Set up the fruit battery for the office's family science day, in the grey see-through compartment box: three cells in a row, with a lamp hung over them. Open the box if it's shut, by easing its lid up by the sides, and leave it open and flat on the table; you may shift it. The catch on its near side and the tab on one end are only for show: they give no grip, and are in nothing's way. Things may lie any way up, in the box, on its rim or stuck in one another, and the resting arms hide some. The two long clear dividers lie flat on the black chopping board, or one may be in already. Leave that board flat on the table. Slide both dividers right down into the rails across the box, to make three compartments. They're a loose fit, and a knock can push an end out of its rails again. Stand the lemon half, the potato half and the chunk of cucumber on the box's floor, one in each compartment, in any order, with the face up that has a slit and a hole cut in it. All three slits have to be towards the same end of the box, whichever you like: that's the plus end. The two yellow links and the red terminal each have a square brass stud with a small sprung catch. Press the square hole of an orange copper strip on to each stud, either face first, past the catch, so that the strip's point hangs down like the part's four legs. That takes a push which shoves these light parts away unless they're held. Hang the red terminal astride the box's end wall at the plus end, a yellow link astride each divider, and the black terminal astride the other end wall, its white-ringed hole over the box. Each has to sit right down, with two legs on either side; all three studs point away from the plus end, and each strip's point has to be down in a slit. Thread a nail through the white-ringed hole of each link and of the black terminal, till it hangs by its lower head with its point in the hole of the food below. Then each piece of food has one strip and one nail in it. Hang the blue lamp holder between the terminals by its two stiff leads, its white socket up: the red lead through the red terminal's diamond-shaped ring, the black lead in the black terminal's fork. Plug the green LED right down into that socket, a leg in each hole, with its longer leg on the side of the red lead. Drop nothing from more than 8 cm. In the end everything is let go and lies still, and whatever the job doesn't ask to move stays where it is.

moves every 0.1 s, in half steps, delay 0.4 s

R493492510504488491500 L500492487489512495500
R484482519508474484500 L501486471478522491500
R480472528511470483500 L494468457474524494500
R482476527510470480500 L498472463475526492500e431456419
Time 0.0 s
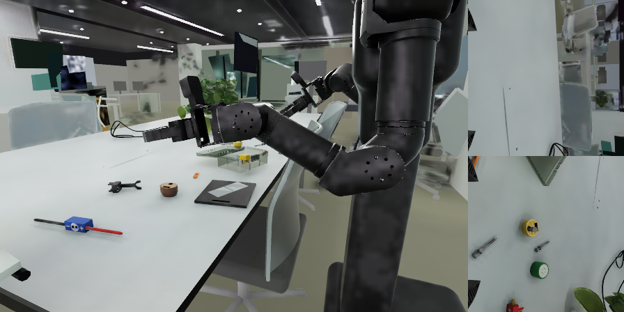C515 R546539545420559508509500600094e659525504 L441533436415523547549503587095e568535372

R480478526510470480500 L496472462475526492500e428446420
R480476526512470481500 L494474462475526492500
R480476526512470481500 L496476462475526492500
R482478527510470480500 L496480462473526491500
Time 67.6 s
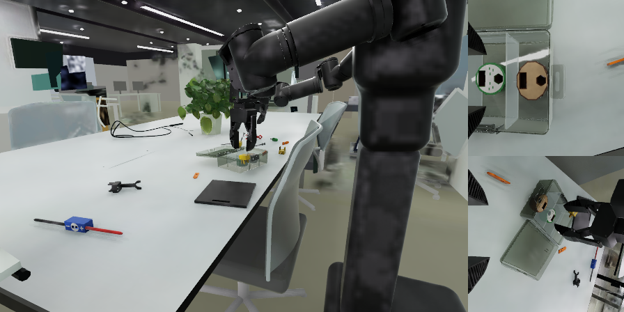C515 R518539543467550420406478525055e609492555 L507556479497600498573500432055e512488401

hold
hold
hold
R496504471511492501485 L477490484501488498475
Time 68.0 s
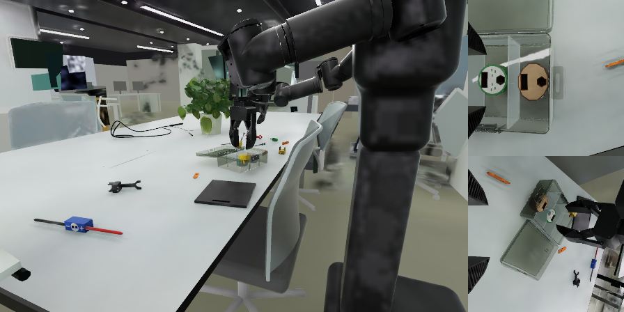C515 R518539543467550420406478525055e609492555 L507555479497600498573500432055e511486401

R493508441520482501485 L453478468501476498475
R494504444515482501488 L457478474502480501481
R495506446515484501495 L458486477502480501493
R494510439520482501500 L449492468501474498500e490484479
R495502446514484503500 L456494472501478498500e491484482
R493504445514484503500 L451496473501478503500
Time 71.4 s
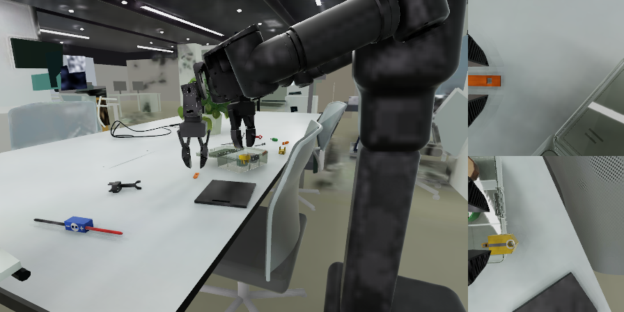C515 R509551465507598484428494431041e569488532 L469564453500600500600500498030e511491391

R496502494506496501500
R499502488504496500500
R498502490
R498500495 Le504510500
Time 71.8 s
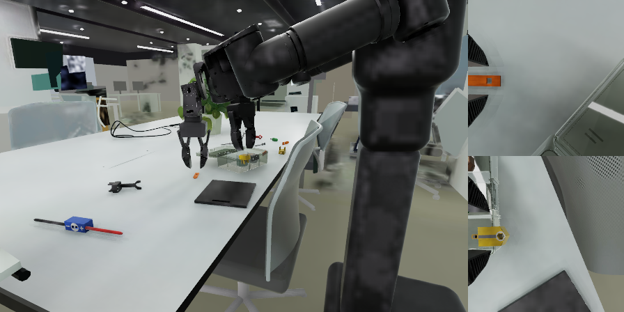C515 R509551462508599487430496429041e566486529 L469564453500600500600500498030e511491391

Re494486499 Le504510500
Re496486500
hold
hold
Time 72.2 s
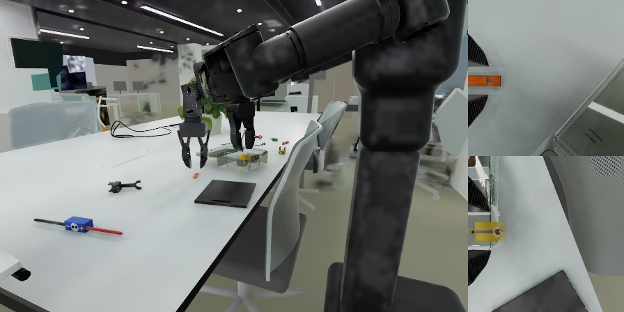C515 R509551460508599490432498427041e564484528 L469564453500600500600500498030e511491391

hold
R501506498 L500506500
R501510498 L500510500
R501514498503500499500 L500512500
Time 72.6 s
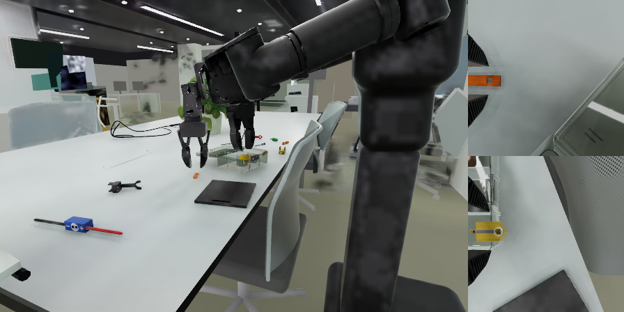C515 R508551460508599490431498427041e564482528 L469564453500600500600500498030e512492391

R500510500 L499508502
R500510500 L499508502
R500512500e496490500 L498510499
R503516499e496490498 L498512499
R499508502 L500508500
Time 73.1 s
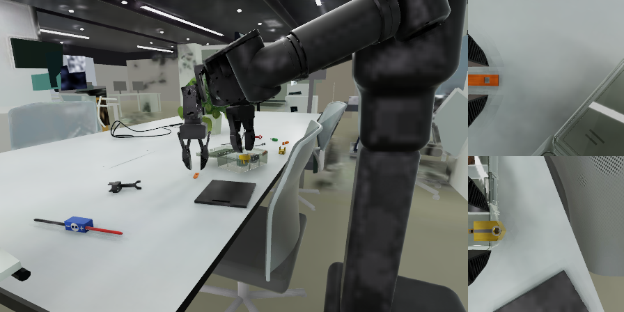C515 R508553460508599491432499427041e563483527 L469566453500600500600500498030e512493391

R499508502 L500508500
R498510499 L500510500
R500514500502500501500 L500514500
R503510499 L500508500
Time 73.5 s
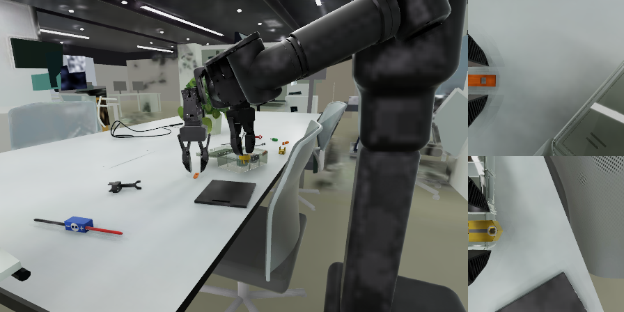C515 R509555460508599491432499427041e563482527 L469568453500600500600500498030e513494392

R503504499 L498506499
L497506501
L500510500
L500508500e507514499
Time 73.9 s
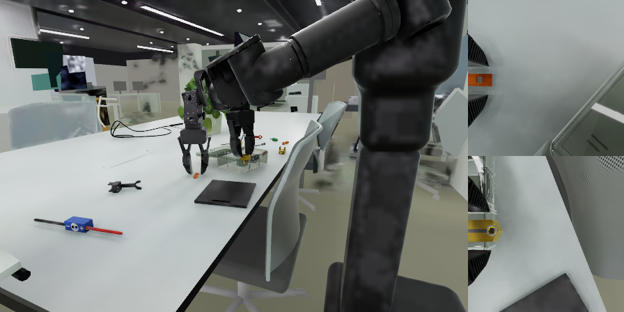C515 R508557460508599492431499427041e563482526 L469570454500600500600500498030e513495392

L500500500
L500500500
hold
hold
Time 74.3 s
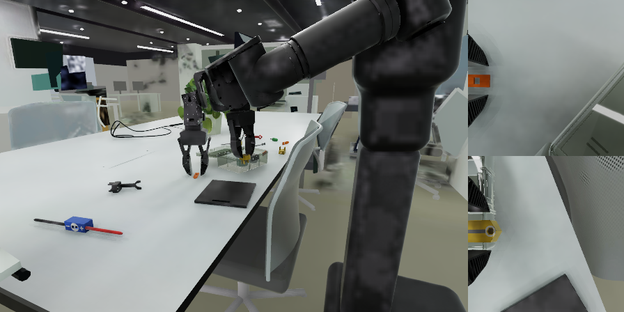C515 R509557460508599492431499427041e563482526 L469570454500600500600500498030e514495392

hold
hold
L500500500500500500486
L500498500500500500486
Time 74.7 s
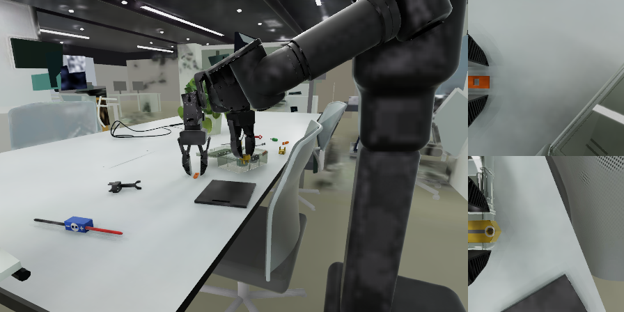C515 R509557460508599492431499427041e563482526 L469570454500600500600500498030e514496393

R500500500500502500471 L500498500499500502479
R500500500500502500471 L501500498499500502485
R500500500500500500478 L499500497500500500491
R500500500500500500489 L500500500500500500493
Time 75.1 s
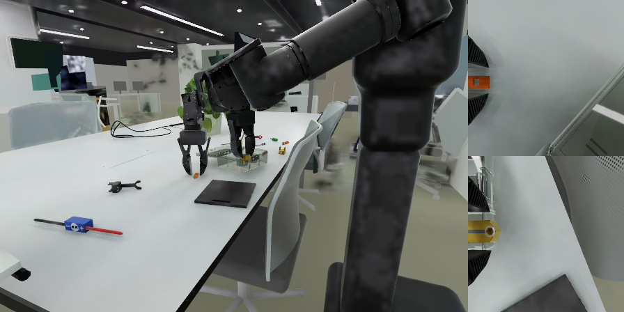C515 R509557460508599492431499427041e563482526 L469570454500600500600500498024e514496393

R500500500500500500489 L500500500500500500493
R500500500500500500489 L499500497500500500493
hold
hold
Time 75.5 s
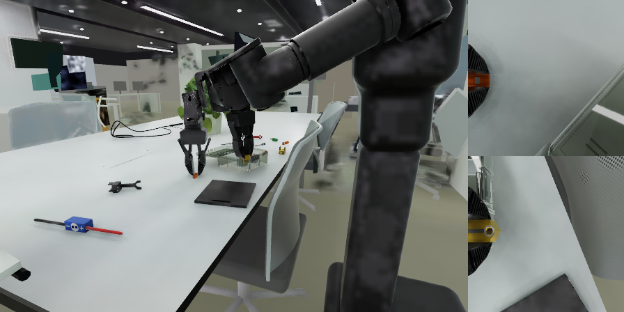C515 R509557460508599492431499428024e563482526 L469570454500600500600500498014e514496393

hold
hold
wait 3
R500474500499498502490 L509478500506504496490
R500448500499494502490 L517456497510510494490
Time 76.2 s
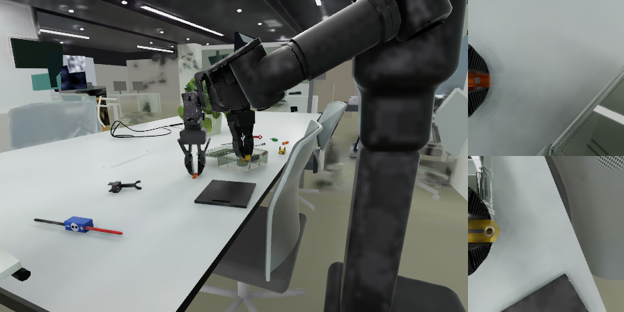C515 R509557460507599492431499428024e563482527 L468570454499600500600501498014e514496392

R494456499498484513490 L522452495516516490490
R495480497497474521490 L530458497520522486490
R503492499497472521490 L532464494521522484490
R500492500497472521490 L534464494521522484490
R501492498497472521490 L535464493522522486490
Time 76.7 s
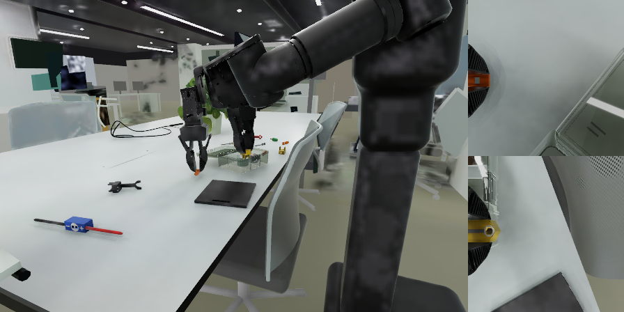C515 R509553459508599492432499426024e563481527 L471566453502600503600498495014e513495388

R501494498497472521490 L535464493522522486490
R501494498497472521490 L537464494521522484490
R500492500497472521490 L535464493521522484490
R502492501497470521490 L533466492521520484490e504488460
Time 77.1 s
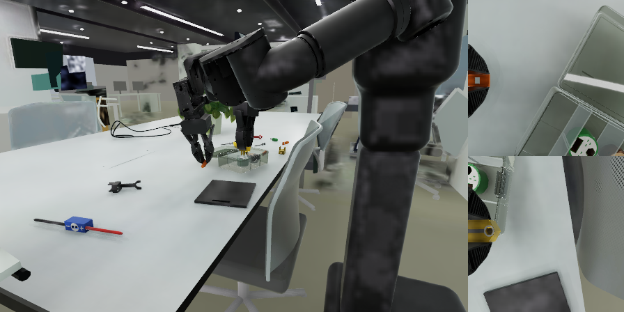C515 R508549458492599489452486413024e565478532 L478558452517597518596488475014e513495374

R502492501498472521490 L533466492521520484490e505486462
R501494498498472521490 L529464490520522486490
R502494496497472521490 L531464491520522486490
R502492501497472519490 L529466490520520486490
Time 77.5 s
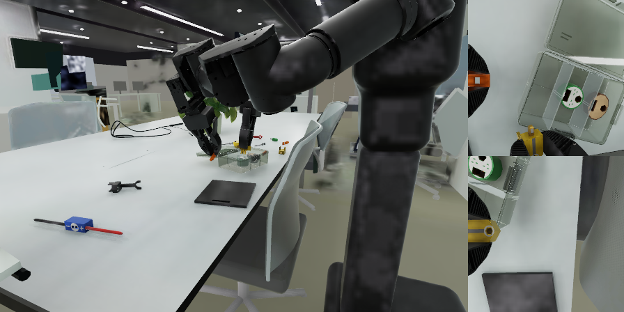C515 R508548457480596482474477406024e568477536 L486551450532590529589482457014e515495365

R502492501497474519490 L529468490520518486490
R500496500498484513490e513504511 L517482493513510491490
R502498501498486508490 L513486495510510494490e496484489
R501496498497486510490 L518482495511512492490e493480492
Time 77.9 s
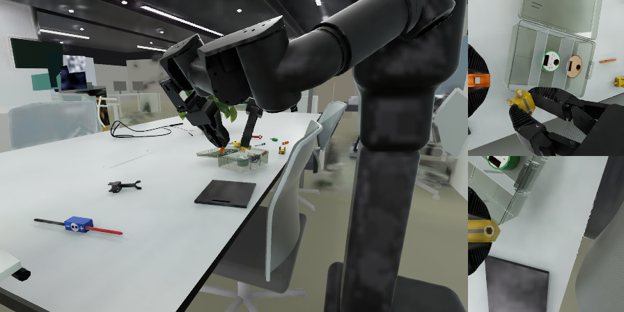C515 R508547456469592475499473404024e571475540 L494543449547581535578480440014e516494359

R499496502499488511490 L510482494508510493490
R503496499498488508490 L511486496508508493490
R502496501500492504490 L507492499506504496490
R499494502499486511490 L502496501
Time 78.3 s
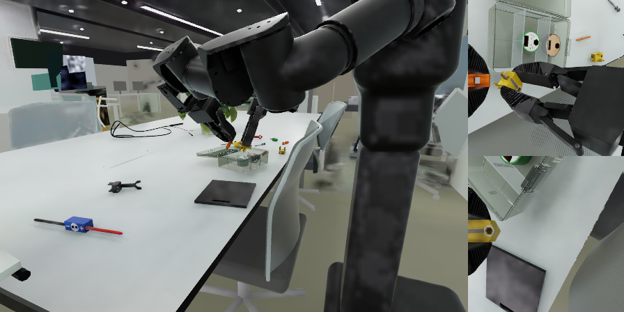C515 R508546455464588469514472405024e573475542 L499539447557573538570482431014e517493356

R499492497497476519490 Le493482496
R501492498497472521490 Le490478497
R501492498497472521490
R502492501497472521490
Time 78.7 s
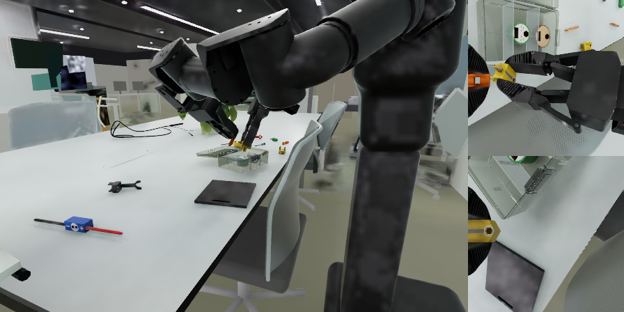C515 R509545455462585465524472407024e575475544 L501537447561569539566482427014e517492355

R504492497497472521490
R504494497497474519490
R505496498497472519490
R504500502497484510490 Le494486499
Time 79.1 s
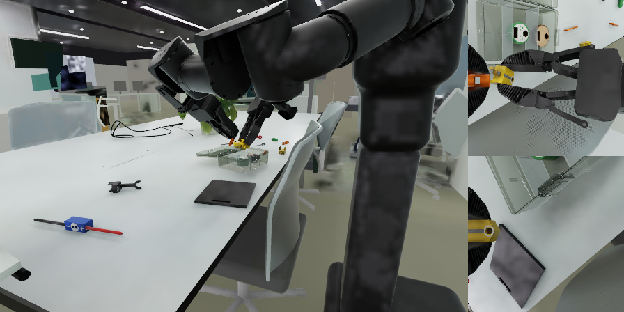C515 R508544453457578454547475415024e578474546 L501536447562569539566482427014e516490355

R503502504e507510504 Le494486499
hold
hold
R498500504
